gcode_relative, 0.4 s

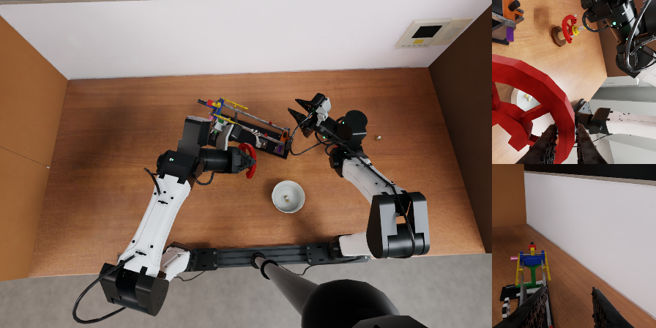R 429 -114 268, 68 73 -5, 73 -67 11, 32. L 255 30 279, 9 -85 -52, -28 -52 81, 13. Camera 29 56 949, 31 -2 -95, -5 -100 0

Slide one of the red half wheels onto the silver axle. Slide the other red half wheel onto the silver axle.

T1 G91 G1 X-82.0 Y30.7 Z27.8 A-7.5 B-25.3 C17.2 S33.7
T2 G91 G1 X-4.5 Y-6.2 Z11.9 A-6.0 B1.1 C-2.1 S0.0
